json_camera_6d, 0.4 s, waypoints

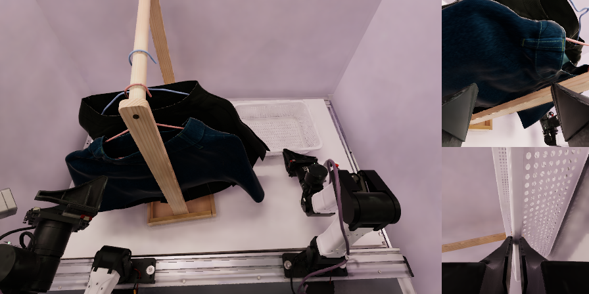R 256 22 907, -5 -68 73, 1 73 68, 8. L -280 88 513, 3 -82 57, 63 -43 -65, 91. Camera 853, 0 -56 -83
{"right": {"position": [0.256, 0.022, 0.907], "rotation": [0.999, -0.042, 0.027, 0.012, 0.733, 0.680], "gripper": 0.008}, "left": {"position": [-0.280, 0.088, 0.513], "rotation": [-0.780, -0.375, -0.501, 0.625, -0.431, -0.650], "gripper": 0.091}}

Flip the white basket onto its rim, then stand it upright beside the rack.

{"right": {"position": [0.256, 0.019, 0.905], "rotation": [0.999, -0.042, 0.028, 0.012, 0.728, 0.685], "gripper": 0.040}, "left": {"position": [-0.280, 0.088, 0.513], "rotation": [-0.780, -0.375, -0.502, 0.626, -0.431, -0.650], "gripper": 0.091}}
